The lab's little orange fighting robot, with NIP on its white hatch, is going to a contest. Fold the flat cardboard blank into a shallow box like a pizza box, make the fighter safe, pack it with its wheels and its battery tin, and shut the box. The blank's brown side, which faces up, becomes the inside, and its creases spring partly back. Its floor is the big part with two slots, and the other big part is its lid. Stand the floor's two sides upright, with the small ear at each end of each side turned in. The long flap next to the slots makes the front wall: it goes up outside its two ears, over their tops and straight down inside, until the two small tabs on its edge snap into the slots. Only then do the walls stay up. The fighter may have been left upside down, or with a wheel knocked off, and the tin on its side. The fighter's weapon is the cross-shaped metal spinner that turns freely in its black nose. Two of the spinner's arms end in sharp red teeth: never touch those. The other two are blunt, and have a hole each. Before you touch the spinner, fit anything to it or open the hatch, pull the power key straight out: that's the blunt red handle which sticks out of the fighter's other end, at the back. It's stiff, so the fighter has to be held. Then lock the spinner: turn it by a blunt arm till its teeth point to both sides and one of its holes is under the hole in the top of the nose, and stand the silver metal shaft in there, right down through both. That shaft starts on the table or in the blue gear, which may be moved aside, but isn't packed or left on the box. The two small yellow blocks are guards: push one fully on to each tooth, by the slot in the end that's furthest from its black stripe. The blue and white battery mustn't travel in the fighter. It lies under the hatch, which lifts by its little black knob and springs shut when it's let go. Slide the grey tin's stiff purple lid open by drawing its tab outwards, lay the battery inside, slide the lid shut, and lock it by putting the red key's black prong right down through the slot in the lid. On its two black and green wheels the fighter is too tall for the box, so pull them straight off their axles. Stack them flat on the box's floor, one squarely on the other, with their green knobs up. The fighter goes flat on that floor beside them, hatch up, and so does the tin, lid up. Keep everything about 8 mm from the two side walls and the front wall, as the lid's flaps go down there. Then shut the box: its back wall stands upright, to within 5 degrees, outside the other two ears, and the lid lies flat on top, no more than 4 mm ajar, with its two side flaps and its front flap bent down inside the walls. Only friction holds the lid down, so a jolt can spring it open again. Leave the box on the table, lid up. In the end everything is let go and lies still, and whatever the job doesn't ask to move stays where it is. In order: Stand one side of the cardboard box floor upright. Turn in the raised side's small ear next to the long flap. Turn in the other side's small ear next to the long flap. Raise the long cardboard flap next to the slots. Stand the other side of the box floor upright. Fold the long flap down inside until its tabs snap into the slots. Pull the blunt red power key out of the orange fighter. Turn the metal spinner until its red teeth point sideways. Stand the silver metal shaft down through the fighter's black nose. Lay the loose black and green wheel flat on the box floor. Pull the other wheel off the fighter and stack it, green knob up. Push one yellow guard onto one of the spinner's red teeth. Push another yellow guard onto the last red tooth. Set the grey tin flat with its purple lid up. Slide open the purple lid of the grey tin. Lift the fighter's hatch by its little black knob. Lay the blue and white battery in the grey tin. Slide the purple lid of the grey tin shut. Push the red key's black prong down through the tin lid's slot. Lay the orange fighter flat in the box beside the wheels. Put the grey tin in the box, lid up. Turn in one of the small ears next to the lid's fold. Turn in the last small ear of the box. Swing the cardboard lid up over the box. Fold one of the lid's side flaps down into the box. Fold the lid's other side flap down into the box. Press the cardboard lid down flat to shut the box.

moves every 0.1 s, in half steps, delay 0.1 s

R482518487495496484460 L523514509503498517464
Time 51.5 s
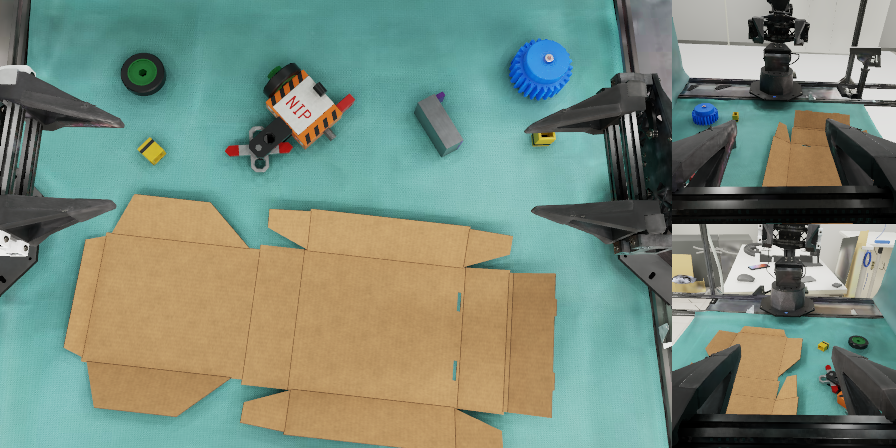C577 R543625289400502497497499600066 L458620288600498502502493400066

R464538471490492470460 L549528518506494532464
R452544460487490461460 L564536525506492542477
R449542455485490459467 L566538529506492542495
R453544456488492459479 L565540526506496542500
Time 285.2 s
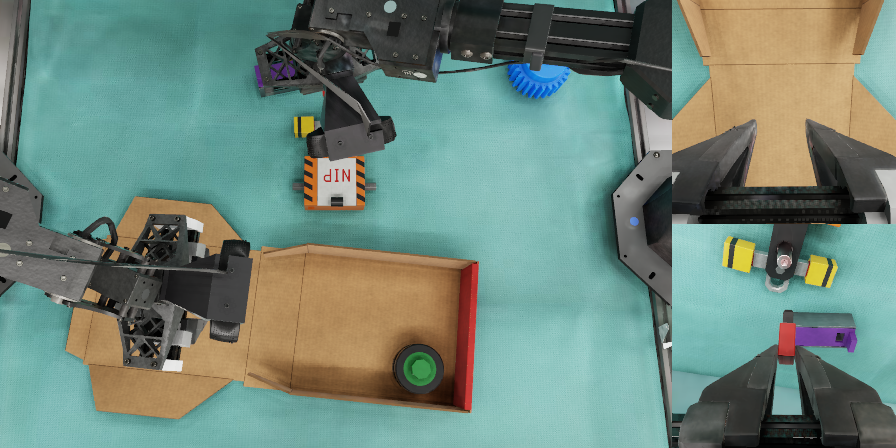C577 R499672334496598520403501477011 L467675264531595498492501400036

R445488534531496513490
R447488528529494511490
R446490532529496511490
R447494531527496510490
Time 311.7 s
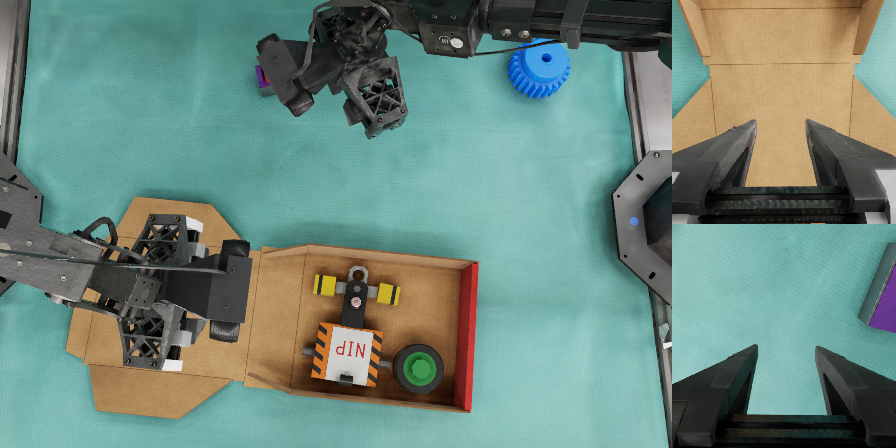C577 R505681328484598491456500590041 L467675264531595498492501400036

R445496561497522510500
R450494555498518509500
R460488540501512508500
R466486532501510508500
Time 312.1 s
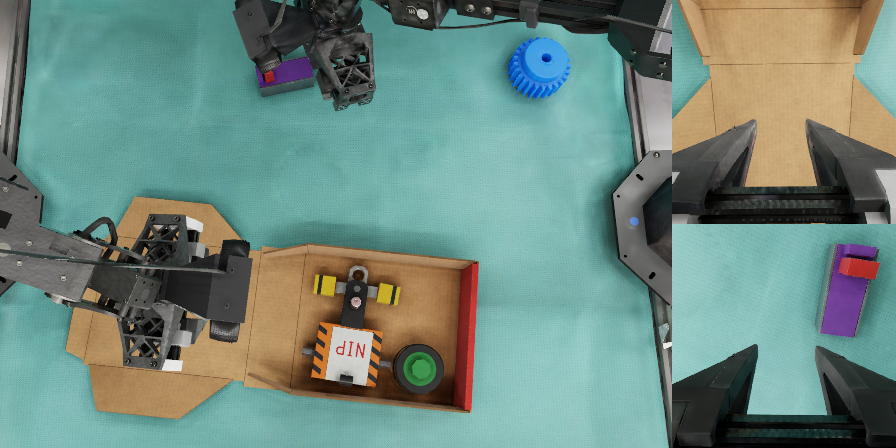C577 R498684337481598492467502594041 L467675264531595498492501400036

R467484531501510508500
R469486529500510507500
R473484527501510508500
R475482527501510508500
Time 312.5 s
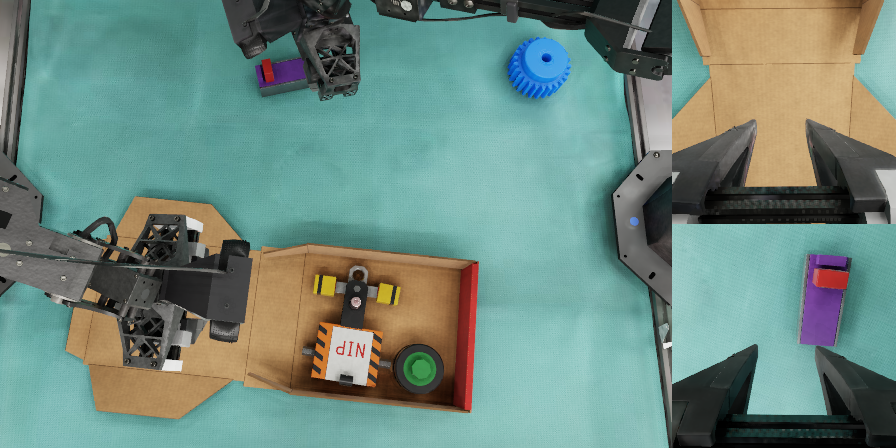C577 R494685341480598492471502596041 L467675264531595498492501400036

R475480524501508508500
R476480522501506508500
R476480522501506508500
R479480519500506507500
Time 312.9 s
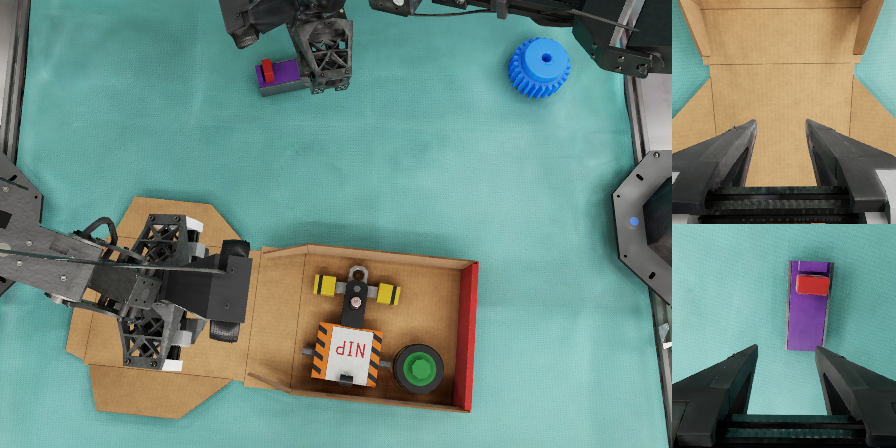C577 R492686343479598492474502597041 L467675264531595498492501400036

R483478517501506508500
R486476512502504507500
R484474511502502507500
R486476509502502507500
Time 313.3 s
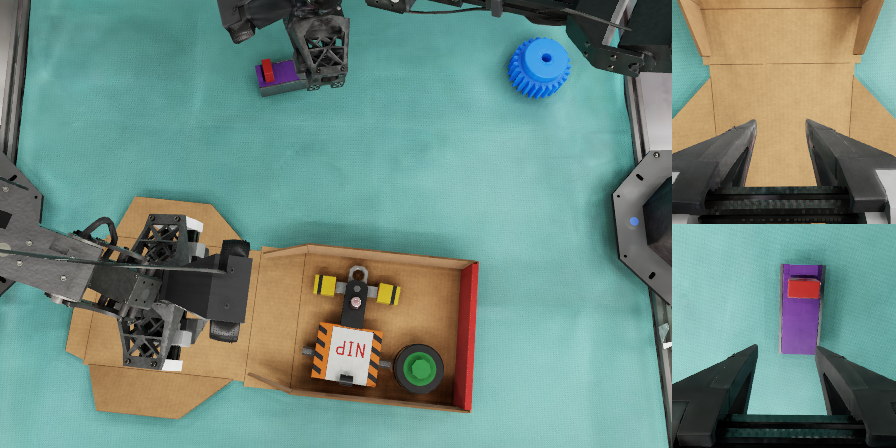C577 R492686344479597492476503597041 L467675264531595498492501400036

R487476511502502507500
R491480508502502507500
R492484507
R494486505
